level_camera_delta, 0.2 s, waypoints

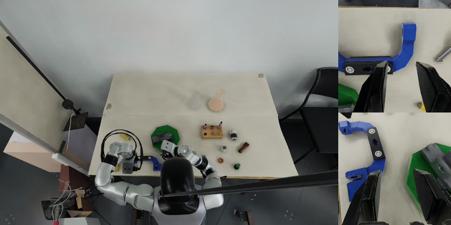R -61 947 346, -75 62 25, 27 -5 96, 36. L -225 979 301, -4 100 -1, -100 -4 3, 31. Camera 1053, -2 85 53, 100 3 0

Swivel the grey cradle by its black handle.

R537492505497522499501 L500500500500500500501
